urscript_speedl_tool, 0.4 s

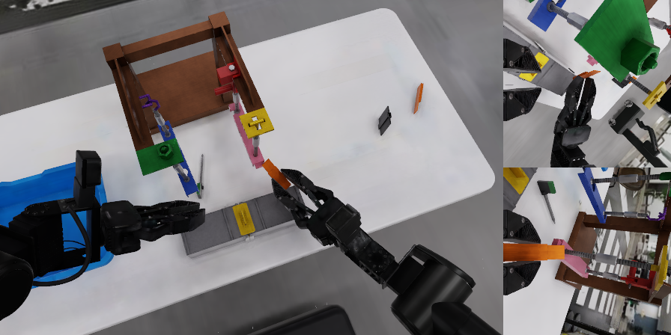R 63 705 235, -63 29 72, 71 -16 68, 22. L -102 639 150, 81 51 28, 56 -56 -61, 18. Camera 817, 0 94 35, 100 0 0

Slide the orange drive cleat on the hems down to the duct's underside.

speedl(in_tool([0.042, -0.137, -0.012, 0.19, 0.29, -0.24]), a=5) # right
rq_move(255) # right
speedl(in_tool([0.000, 0.000, 0.000, 0.00, 0.00, 0.00]), a=5) # left
rq_move(213) # left
